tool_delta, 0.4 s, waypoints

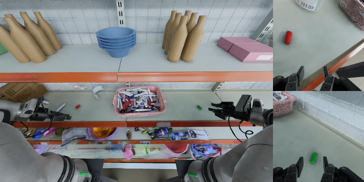R 507 547 384, -52 53 67, 73 -14 67, 45. L -455 575 329, 60 75 29, 75 -39 -54, 45. Camera 622, 0 71 70, 100 1 0

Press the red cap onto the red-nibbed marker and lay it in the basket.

R427581428490496524501 L535455482531518528499
